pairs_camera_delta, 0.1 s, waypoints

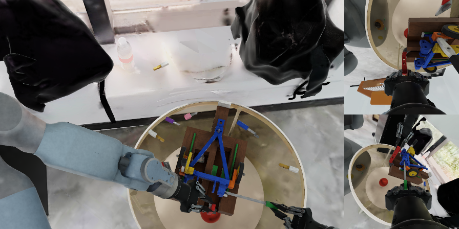R 302 275 1038, -57 -27 78, 22 -96 -17, 13. L 117 274 1014, 67 47 57, 28 -88 40, 19. Camera 1232, 0 -40 -92

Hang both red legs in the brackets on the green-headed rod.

R: position x=+0 y=-1 z=+0 rotation rx=-0.6 ry=-0.1 rz=+0.5 grip=-13 | L: position x=+3 y=-9 z=+3 rotation rx=+0.1 ry=-0.1 rz=-0.7 grip=-19
